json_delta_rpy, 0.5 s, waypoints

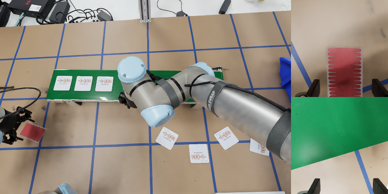R 441 36 82, 0 0 -100, -35 -94 0, 83. L 383 525 42, 0 -1 -100, 93 -37 0, 79. Camera 173 -22 811, 41 4 -91, -2 -100 -5

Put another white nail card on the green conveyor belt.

{"right": {"position": {"x": -104.0, "y": -112.8, "z": -37.8}, "rotation": {"roll": 0.0, "pitch": 0.0, "yaw": -12.4}}, "left": {"position": {"x": 0.0, "y": -0.5, "z": 0.2}, "rotation": {"roll": 0.1, "pitch": 0.0, "yaw": 0.3}}}
